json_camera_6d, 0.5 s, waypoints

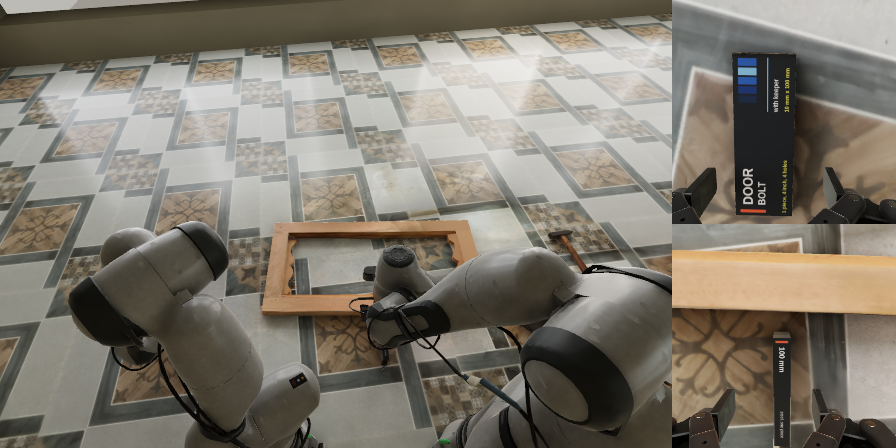R 138 291 1029, 1 63 77, 100 -3 1, 68. L -491 364 1100, 3 64 77, 38 70 -60, 89. Camera 1091, -2 -63 -77
{"right": {"position": [0.138, 0.291, 1.029], "rotation": [-0.027, -0.774, 0.632, 1.000, -0.026, 0.011], "gripper": 0.068}, "left": {"position": [-0.491, 0.364, 1.100], "rotation": [0.923, -0.315, 0.222, 0.384, 0.703, -0.599], "gripper": 0.089}}

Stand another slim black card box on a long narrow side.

{"right": {"position": [0.142, 0.290, 1.031], "rotation": [-0.017, -0.772, 0.636, 1.000, -0.025, -0.004], "gripper": 0.068}, "left": {"position": [-0.494, 0.366, 1.106], "rotation": [0.924, -0.310, 0.223, 0.381, 0.708, -0.594], "gripper": 0.089}}
